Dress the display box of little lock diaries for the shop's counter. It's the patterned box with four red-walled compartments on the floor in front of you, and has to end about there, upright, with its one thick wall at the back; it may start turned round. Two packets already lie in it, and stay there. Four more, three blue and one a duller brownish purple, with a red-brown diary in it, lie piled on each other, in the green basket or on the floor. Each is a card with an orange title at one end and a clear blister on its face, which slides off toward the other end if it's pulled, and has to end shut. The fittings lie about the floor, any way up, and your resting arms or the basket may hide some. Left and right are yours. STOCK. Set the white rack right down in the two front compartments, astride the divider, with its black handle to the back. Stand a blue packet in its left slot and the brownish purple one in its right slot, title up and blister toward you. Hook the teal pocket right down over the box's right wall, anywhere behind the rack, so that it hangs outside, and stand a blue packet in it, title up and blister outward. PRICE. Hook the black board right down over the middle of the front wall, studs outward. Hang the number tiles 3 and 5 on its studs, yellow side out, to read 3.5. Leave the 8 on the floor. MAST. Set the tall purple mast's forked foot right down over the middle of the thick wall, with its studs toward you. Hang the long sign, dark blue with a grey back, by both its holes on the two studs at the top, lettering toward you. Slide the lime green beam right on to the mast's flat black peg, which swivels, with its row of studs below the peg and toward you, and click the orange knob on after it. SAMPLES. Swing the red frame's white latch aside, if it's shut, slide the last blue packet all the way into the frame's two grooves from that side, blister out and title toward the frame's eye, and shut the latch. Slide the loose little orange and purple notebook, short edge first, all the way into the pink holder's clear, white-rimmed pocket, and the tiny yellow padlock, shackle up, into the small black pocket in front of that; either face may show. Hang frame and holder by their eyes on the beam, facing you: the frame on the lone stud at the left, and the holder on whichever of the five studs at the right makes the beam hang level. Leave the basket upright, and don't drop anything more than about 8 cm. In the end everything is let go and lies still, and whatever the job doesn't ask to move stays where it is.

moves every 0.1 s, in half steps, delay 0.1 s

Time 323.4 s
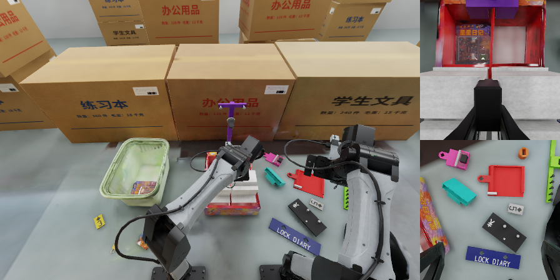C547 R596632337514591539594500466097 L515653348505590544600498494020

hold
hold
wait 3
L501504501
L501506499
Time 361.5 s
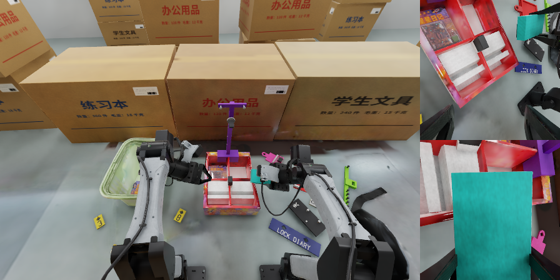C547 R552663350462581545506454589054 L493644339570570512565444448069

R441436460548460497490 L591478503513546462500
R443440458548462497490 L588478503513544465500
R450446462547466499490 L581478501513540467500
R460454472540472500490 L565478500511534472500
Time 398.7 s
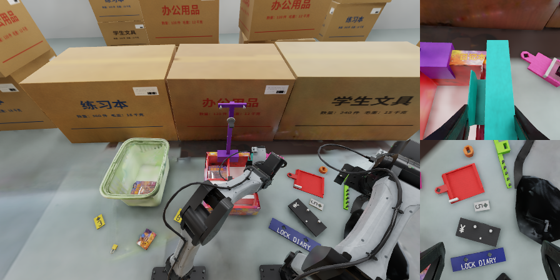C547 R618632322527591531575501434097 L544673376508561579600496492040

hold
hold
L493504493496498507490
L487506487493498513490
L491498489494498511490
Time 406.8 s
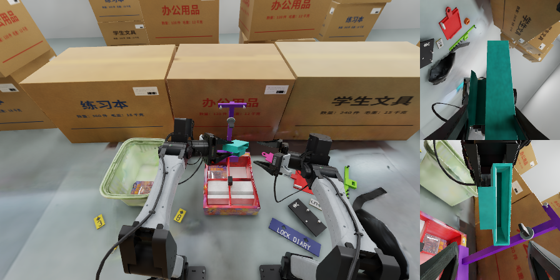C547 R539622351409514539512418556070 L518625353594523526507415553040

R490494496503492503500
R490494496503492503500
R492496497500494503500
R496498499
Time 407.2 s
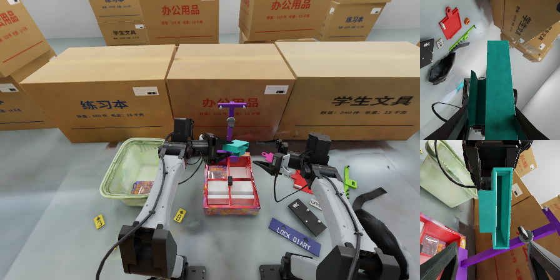C547 R538621351408512537511417555070 L518625353594523526507415553040

hold
hold
hold
R490498507
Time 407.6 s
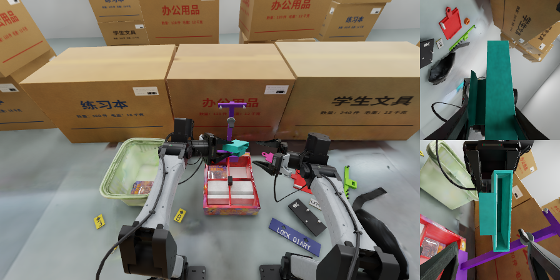C547 R537621351408512536511417555070 L518625353594523526507415553040

R482498513500502500500
R479498516
R484504518501508499500
R489510520499512499500
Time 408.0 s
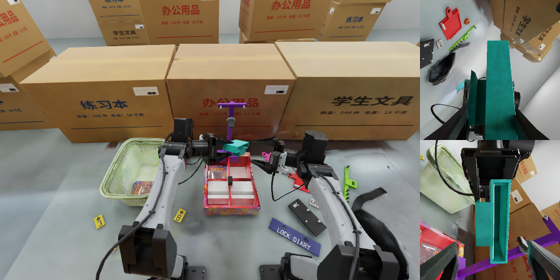C547 R534619351406511534510416554070 L518625353594524526507415553040

R493514518497512497500
R492512517496510499500
R492510514496508499500
R494512511496508499500
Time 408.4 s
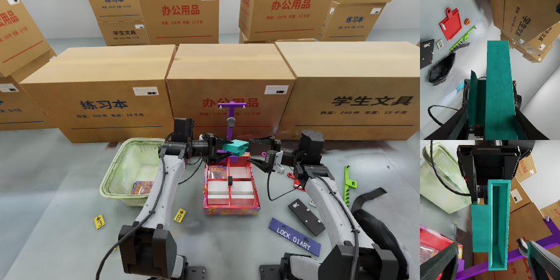C547 R531619352407511535511417554070 L518626353594524526507415553040

R497514511496508499500
R501516510496508499500
R501516510496508499500
R503518508496508499500
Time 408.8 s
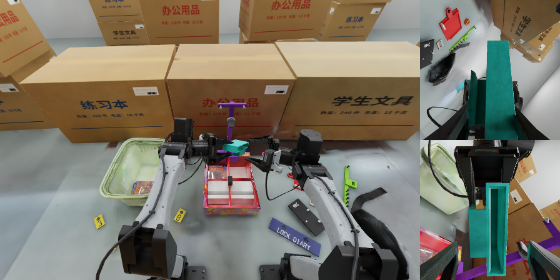C547 R531619353407511535511417554070 L518626353594524526507415553040

R503516508496508499500
R504516507496508499500
R504516507497506497500
R503512506
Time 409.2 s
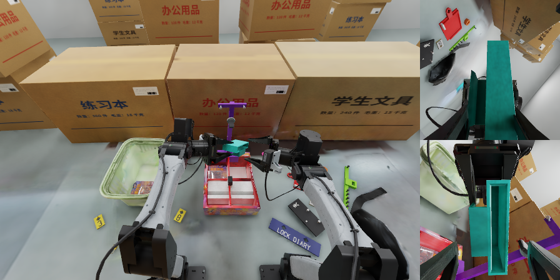C547 R531620353408511536512418556070 L518626353594524526507415553040

R503506503
R501506501
R500506500
hold
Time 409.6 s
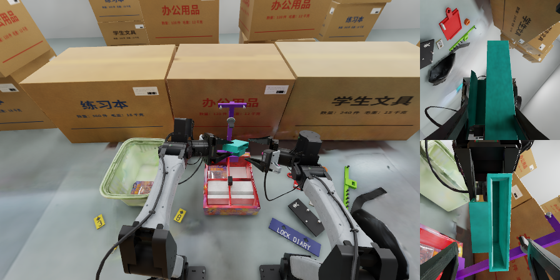C547 R531621354408512538512417555070 L518626353594524526507415553040

hold
hold
R490500504501500501500
R482498510503502500500
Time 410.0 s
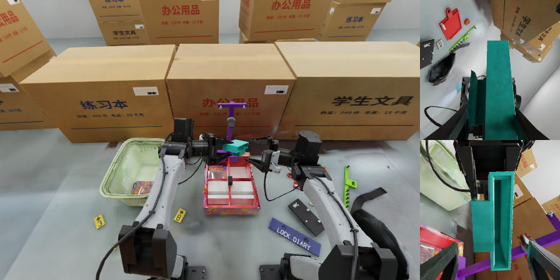C547 R531621354408512538512418556070 L518626353594524526507415553040

R484496510
R486494514
R487494516
R483496514
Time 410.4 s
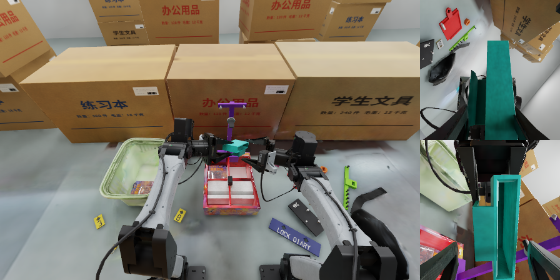C547 R527622354408513538511417555070 L518626353594524526507415553040

R484496513500502503500
R484496513
R484498513
R487498510500500503500
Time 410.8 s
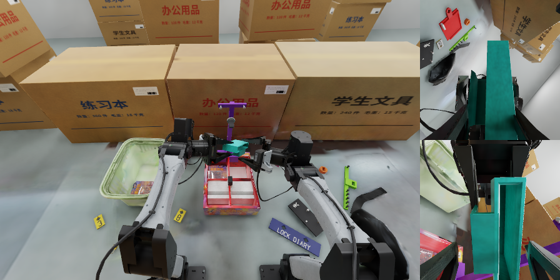C547 R524622355408513538511418555070 L518626353594524526507415553040

R493496510
R499494507
R500492506
R500492506
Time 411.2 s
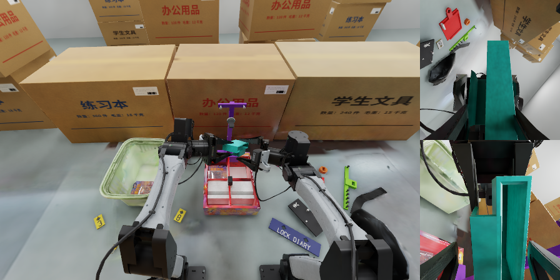C547 R524623356408513537511418556070 L518626353594524526507415553040

R500492506
R500492506
R500494503
R499494501
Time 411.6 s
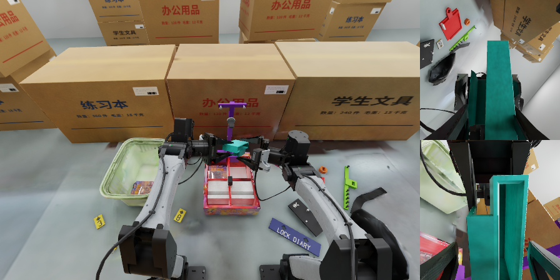C547 R524622356408512538512418556070 L518626353594524526507415553040

R500496500
hold
hold
R500498500500500500460
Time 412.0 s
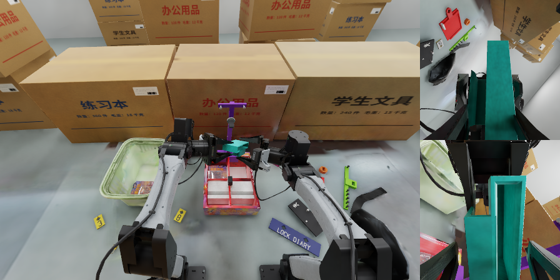C547 R524622356408512538512418556070 L518626353594524526507415553040

R500498500500500500460
R500498500500500500478
R500498500500500500488
R500498500500500500489
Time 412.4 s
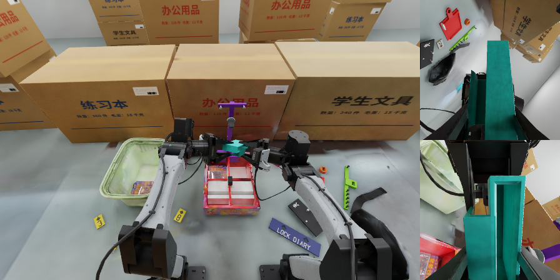C547 R524622356408512538512418555041 L518626353594524526507415553040

R500498500500500500489
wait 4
L500506492493502501514
L501510484486504500513
L484504482487504499510
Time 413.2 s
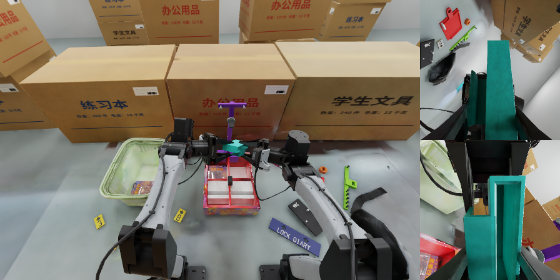C547 R524622356408512538512418555041 L518625353594524526507416554052

L467498482493502499500
L456492487
L458490489501502499500
L469492489
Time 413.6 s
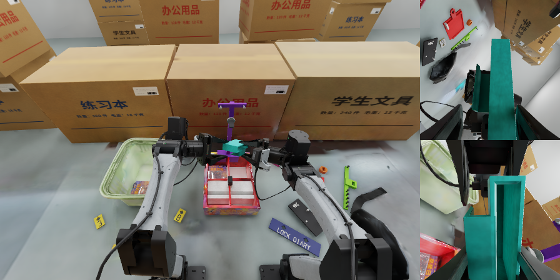C547 R524622356408512538512418555041 L511623352593525528506416554052

L483504489499506499500
L487508490496506499500
L487508490494506497500
L484504493496504496500
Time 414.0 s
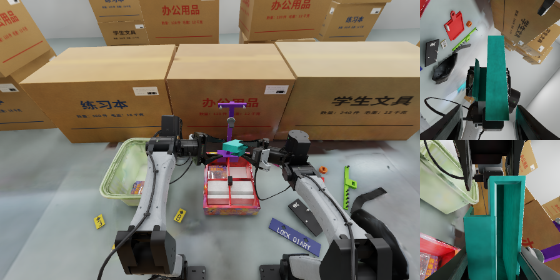C547 R524622356408512538512418555041 L508622351593526527508416553052

L483502494496504496500
L487504493496504496500
L490502496499504496500
L492504497499504496500
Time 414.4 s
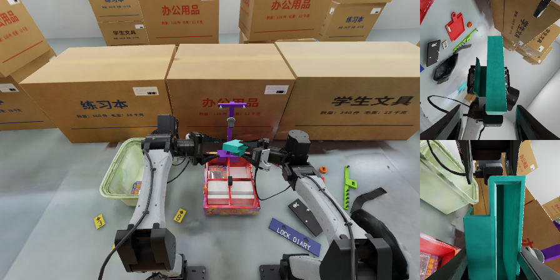C547 R524622356408512538512418555041 L506621350593526528508415553052

L493504499499504496500
L494502500499504496500
L497504500497504494500
L499504499496504496500
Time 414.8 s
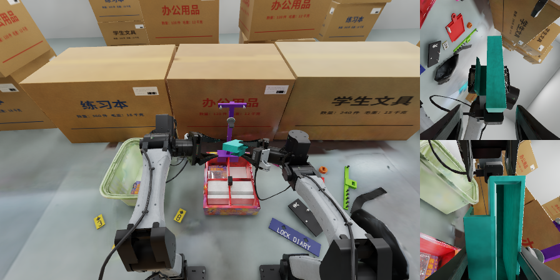C547 R524622356408512538512418555041 L505621350593526528508414551052

L500506500494504494500
L500506500494504494500
L500506500496502496500
hold
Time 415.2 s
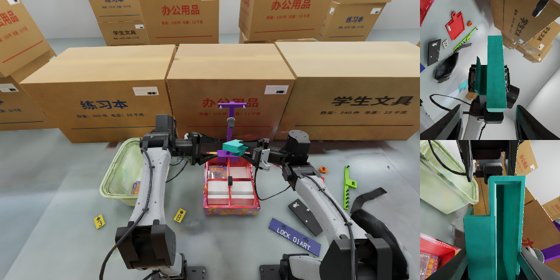C547 R524622356408512538512418555041 L505622351593525526508415552052

hold
hold
hold
hold
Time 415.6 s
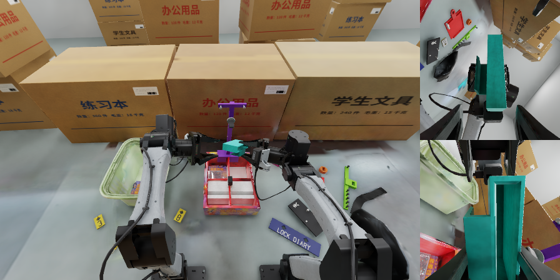C547 R524622356408512538512418555040 L505621350594524526507415552052

R506510508489510500490 L475512494506494514508
R509520517476522501490 L449520492514486528508
R514528523465532501490 L428526485518482541514
R518534524458536503490 L422524476521480552510
R523538520455538503490 L425518462521484561513
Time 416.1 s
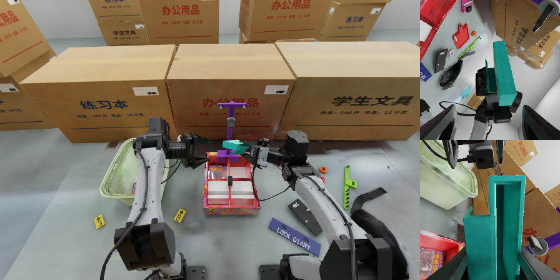C547 R525624360413517546519425564040 L495625350588533534513414550069

R525542517453540504490 L425516456521486564509
R525544514453540504490 L424518452516490566513
R527548513452540506490 L421522452511490568509
R530552510451540504490 L418524452507492569512
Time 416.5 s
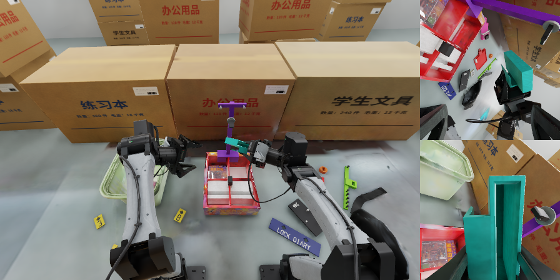C547 R528629364423527557533440573040 L483627345574552543533417544085

R531554508451540504490 L415526449504494569508
R533550504452540503490 L414524448503496571509
R531544503453540504490 L414522448500498571505
R530538501455540503490 L412520449499500572500
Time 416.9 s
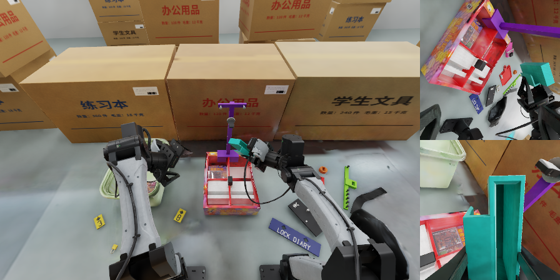C547 R532638366434542562548460578040 L471630339555570546555429544097

R530532501458538503490 L411520451499502572500
R531532503459538501490 L409520455499502572500
R531536503459538501490 L408520456497504571500
R530544501456538501490 L407522461496504572500
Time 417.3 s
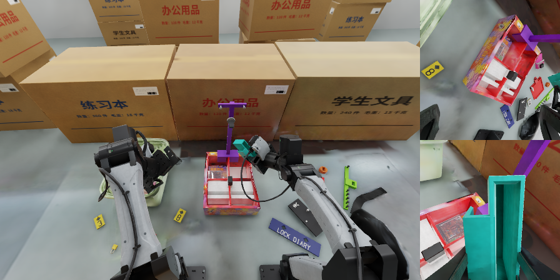C547 R536642367445554564562475574040 L458632333533583546574448542097

R530548501455538500490 L404526466494506571500
R530548501456538499490 L404528480497506571500
R530546501456538499490 L401522494502508569500
R530546499458538497490 L402524504503510568500
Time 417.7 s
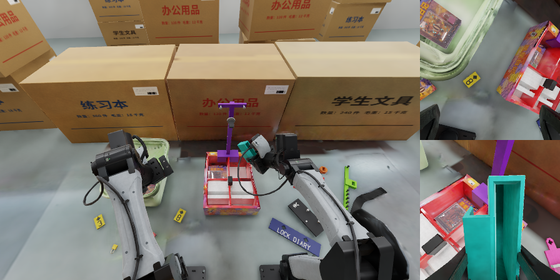C547 R540648369457568560575490566040 L447637329511590542587471540097

R531546497458538497490 L402526510503512568500
R530546496458538494490 L425514510503508554500
R530546496458540494490 L446498509506504540500
R528546494459540493490 L462482507509500528500
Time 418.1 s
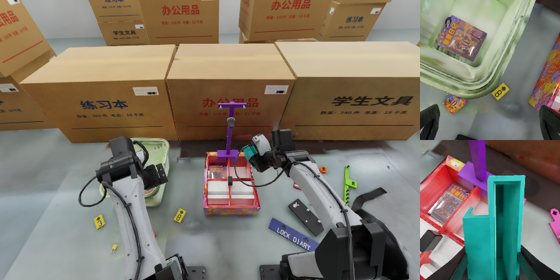C547 R545654370469580551585500552040 L438642330495591541594490533097

R528546491458540492490 L472482503507496521500
R528546491459540490490 L477486500504496516500
R528544491459540490490 L479488499503494514500
R528546491459540487490 L484490499503496511500
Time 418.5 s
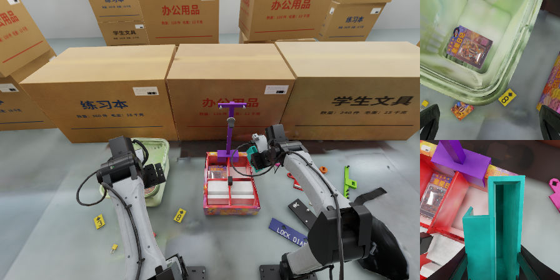C547 R548660371481590539594505534040 L436640331490590542594495533097

R528546491459540487490 L490492499501496507500
R524544496462540487490 L496496499
R520542500465540487490
R514540503472536489490
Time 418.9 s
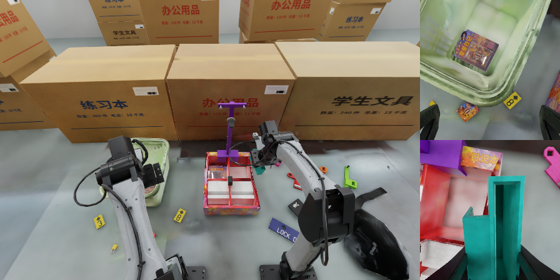C547 R551666373492596525599504516040 L434639330486589543594498534097

R508538503477530492490
R507534499482524493490
R506528497489516494490
R504526493493510496490
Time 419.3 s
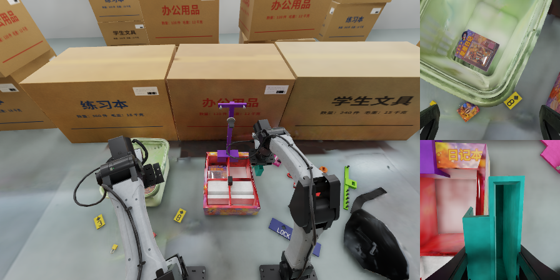C547 R552671375497598518600502503040 L434639330486589543594498535097

R503526492494506497490
R501530490494502497490
R501536490494502497490
R501532490494500497490
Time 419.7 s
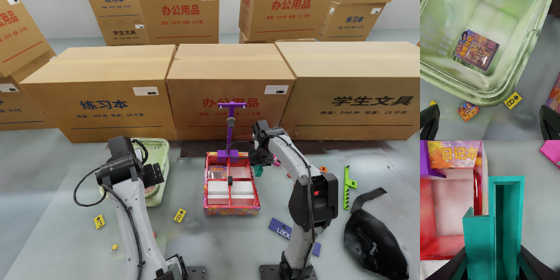C547 R552672374498599517600502501041 L434639330486589543594498535097

R501526493
R501520496
R501520496
R503520494
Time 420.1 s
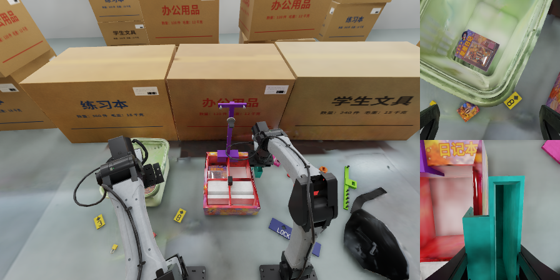C547 R551673374498599517600502501041 L434639330486589543594498535097

R503520494
R503516494
R503512497
R501508499
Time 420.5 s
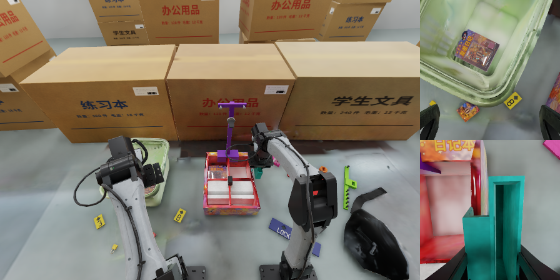C547 R552675373499599515600501501041 L434639330486589543594498535097

hold
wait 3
R496500499
R490500499497500500490
R486500500
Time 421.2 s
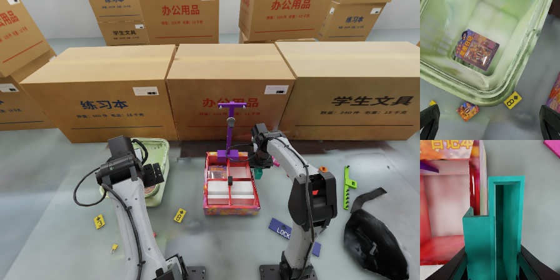C547 R551676373499599515600501501041 L434639330486589543594498535097

R484498501
R487494504
R489490506
R490492507504500501490
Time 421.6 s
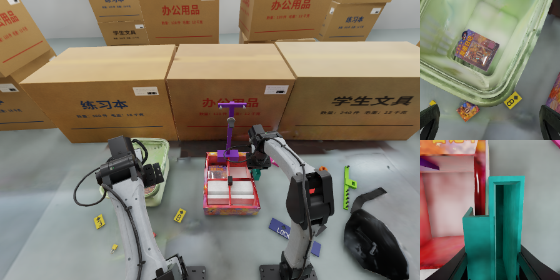C547 R550677373501599513600499501041 L434639330486589543594498535097

R492496508504500504490
R492502508504500504490
R493506510504500504490
R493510507
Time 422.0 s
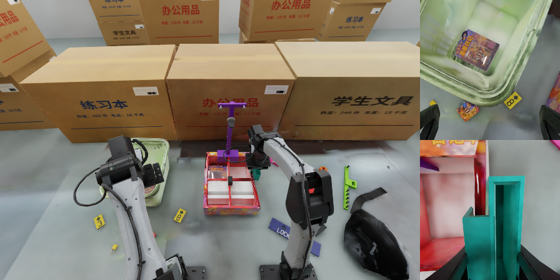C547 R550678374501599514600499501041 L434639330486589543594498535097

R494512506
R496516504
R496514504
R496514504
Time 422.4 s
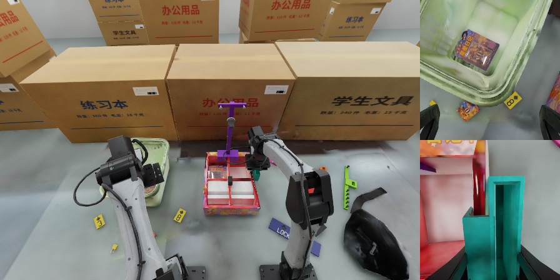C547 R550681374501599514600499501041 L434639330486589543594498535097

R499514504
R499514504
R500514503
R500514503
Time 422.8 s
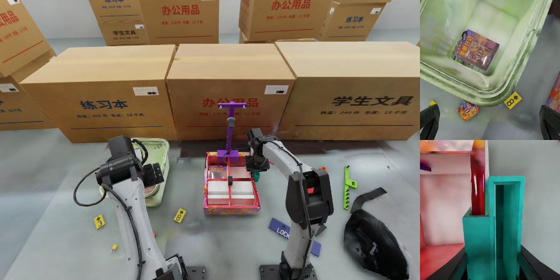C547 R550683374501599515600499501041 L434639330486589543594498535097

R500514503
R501514501
R501514499499500504490
R503514497
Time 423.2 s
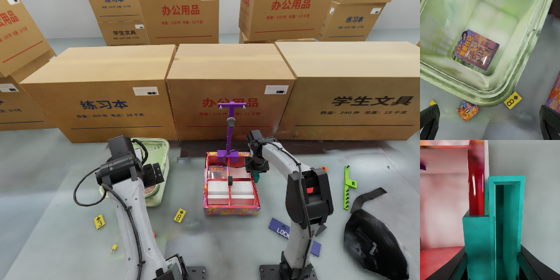C547 R550685374501599515600499501041 L434639330486589543594498535097

R500500500500500500490
hold
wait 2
R506502492496500499514
R506504483492500500511
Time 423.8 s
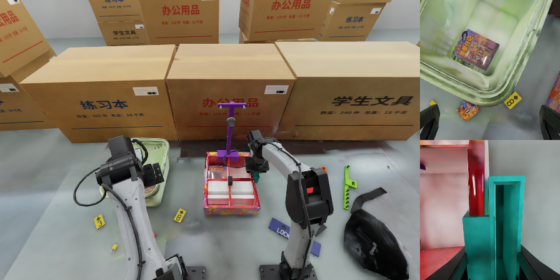C547 R550685374501599515600499501043 L434639330486589543594498535097

R503480480493500499507
R500458477494500500500
R497440483
R497424494504500501500
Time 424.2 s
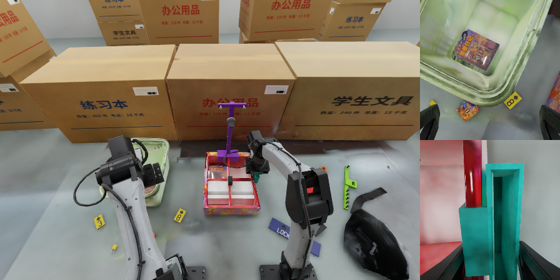C547 R551684372502599511600498501051 L434639330486589543594498535097

R496430499507500501500
R496444493506500503500
R497452492
R497454494506500503500
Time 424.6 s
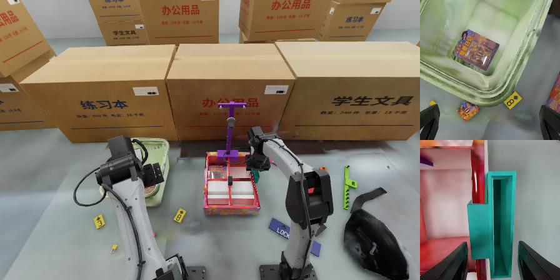C547 R550680372502599511600498501051 L434639330486589543594498535097

R497456497508500503500
R496458499508500503500
R497458497508500503500
R497460497508500503500
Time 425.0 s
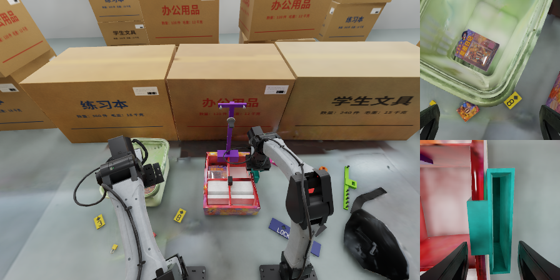C547 R550679372502599511600498501051 L434639330486589543594498535097

R496464499507500501500
R497476500
R497492500
R500504497
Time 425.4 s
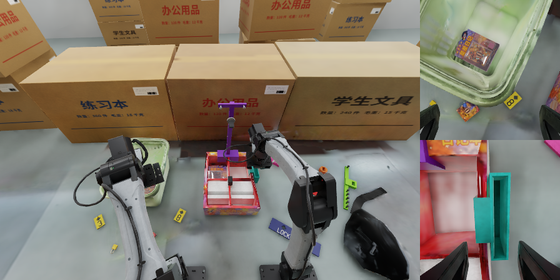C547 R550673372501599515600499501051 L434639330486589543594498535097

R501506499
R500506500
R500506500
R500506500
R500506500
R500506500
R500506500
R500506500
R501506501
R501506501
R501506501
R501506501
R501504501
R500504500
R501504501
R501504501
R500504500
R523506480494490500509
R544510459490478501509
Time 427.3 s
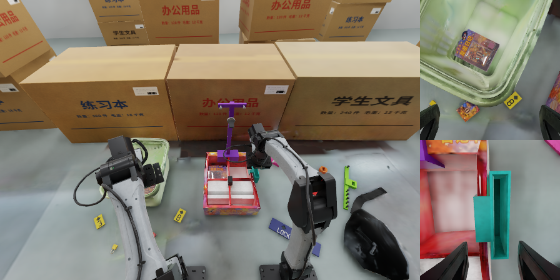C547 R550674371501599514600498502054 L434639330486589543594498535097

R551506449490472501506
R562488446496468504513
R559474446500464506513
R556476443500462506507
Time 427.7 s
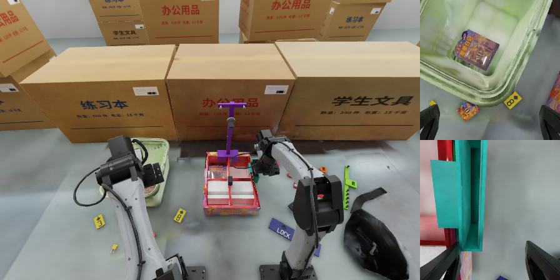C547 R560679363502600506599497513071 L434639330486589543594498535097

R558484442499462507514
R556490438499462507513
R556492438500462508507
R555490439503464508508
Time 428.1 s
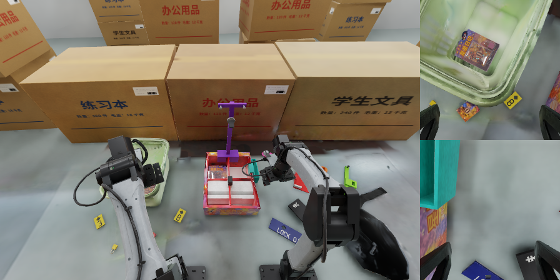C547 R571680354500600502596499527084 L434639330486589543594498535097

R555490442504464510508
R554494443507466510505
R552496445507468510500
R551498443510470510500
